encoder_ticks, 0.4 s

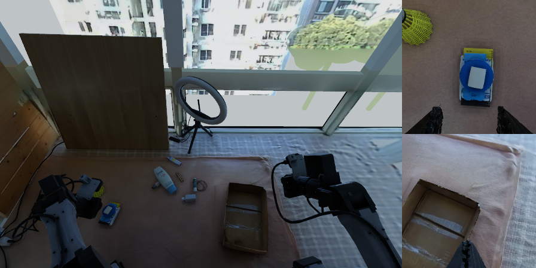R joints 11 60 72 -63 -1 -1, 262 -254 278, 60 15 -78, 22 -98 -2, 2. L joints 40 72 57 -56 19 50, 236 443 155, 43 -5 -90, -21 -98 -5, 44. Camera -89 73 902, 68 -4 -73, -3 -100 3
2176,2735,2869,1328,2033,2036,2,2508,2868,2699,1407,2260,2616,44

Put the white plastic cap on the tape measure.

2176,2735,2869,1328,2033,2036,2,2584,2749,2749,1331,2364,2523,44
